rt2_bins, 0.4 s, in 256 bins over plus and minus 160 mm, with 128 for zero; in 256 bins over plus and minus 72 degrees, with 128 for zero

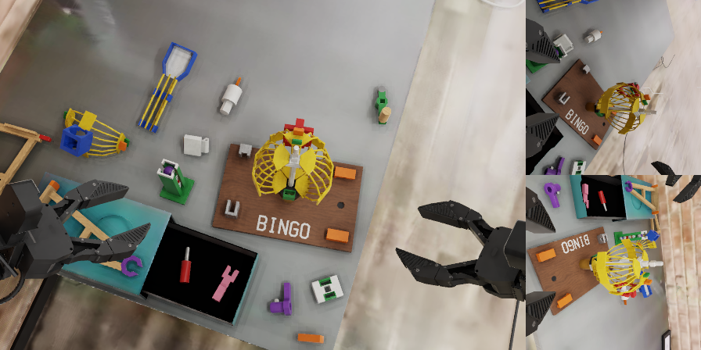R 351 -189 180, 44 69 -57, 84 -54 -1, 72. L 378 232 225, 44 -67 -60, -84 -54 -2, 62. Camera 154 42 1013, 33 0 -94, -1 -100 0

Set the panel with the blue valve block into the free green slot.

0 128 128 128 128 128 128 85 133 157 159 124 129 129 108
